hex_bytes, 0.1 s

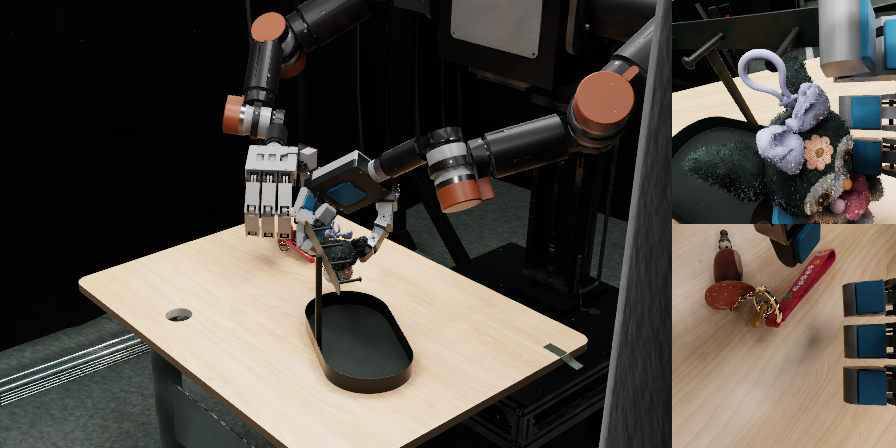R -91 855 1825, 3 100 -3, 56 1 83, 33, tips -101 -65 136, -99 -111 136, -73 -127 132, -45 -140 127. L 11 801 1597, -15 59 -79, -96 10 26, 19, tips -101 58 140, -100 116 136, -72 131 133, -23 100 73. Camera 917, 0 42 91, 100 0 0

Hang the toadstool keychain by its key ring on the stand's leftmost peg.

7FC7F980B7FD8137EABFA8008008008008008008008008008008008008037FD804800800800ECC800800800800800800800800800800800800
